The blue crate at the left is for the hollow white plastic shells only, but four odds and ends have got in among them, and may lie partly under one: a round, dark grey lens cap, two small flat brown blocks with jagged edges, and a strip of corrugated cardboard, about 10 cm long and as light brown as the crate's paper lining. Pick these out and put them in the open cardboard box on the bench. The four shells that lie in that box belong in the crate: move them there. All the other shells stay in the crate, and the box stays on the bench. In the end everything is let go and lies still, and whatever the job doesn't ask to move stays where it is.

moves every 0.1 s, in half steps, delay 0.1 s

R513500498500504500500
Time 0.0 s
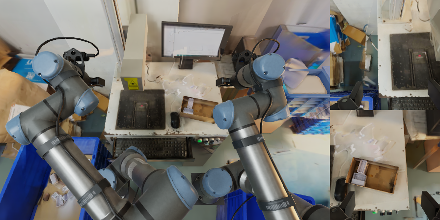C559 R573661376500588548600501499087 L419660374500588548600500501088

R551500492500514500500
R601500478500530500500
R643500460500544500500
R665500440500554500500
R674500419500556500500
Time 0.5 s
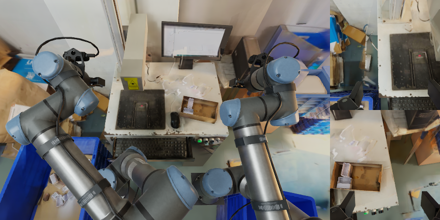C559 R596661369511588547597501475087 L419660374500588548600500501088

R666500405500556500500
R642500403500550500500
R609500416500542500500
R567500442500526500500
R530500473500512500500
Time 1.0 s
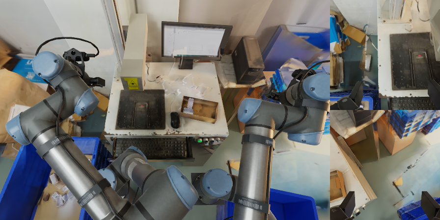C559 R626661350528588540581501442087 L419660374500588548600500501088

R507500493
hold
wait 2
L487508502
L449532508495500505500
L394568511490500508500
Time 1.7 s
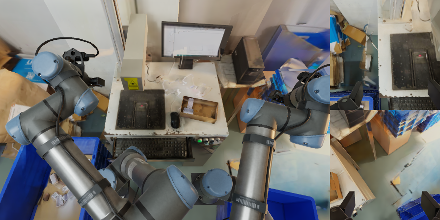C559 R627661349528588539581501441087 L416661374499588548600501500088

L340608506481500512500
L301640486477500512500
L280670457473500513500
L274692419471502510500
L358628436480502506500
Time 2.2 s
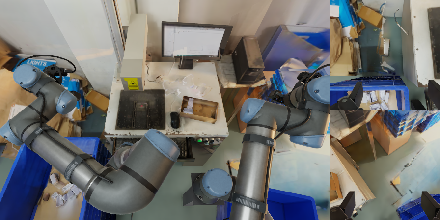C559 R627661349528588539580501441087 L372694368490594531599511499088

L371636414479502502500
L369660381475504501500
L389642394480504500500
L416634383480506496500
L430644363481506494500
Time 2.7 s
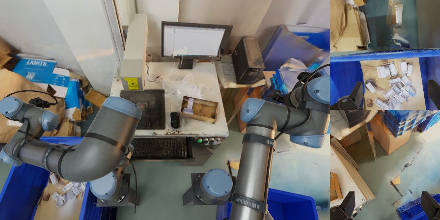C559 R627661349528588539580501441087 L347723347490598517599511494088

L427688316474506489500
L464658336480508490500
L490628361484506489500
L503594395490506490500
L505558436493504493500
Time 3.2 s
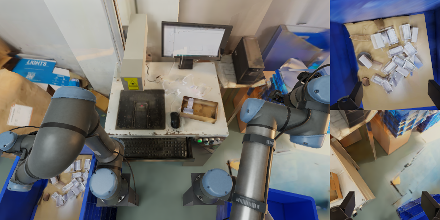C559 R627661349528588539580501441087 L337759312499600501599501488088

L504524472
L501506494
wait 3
L498502498
L489508496500506500500
L473518490500514500500
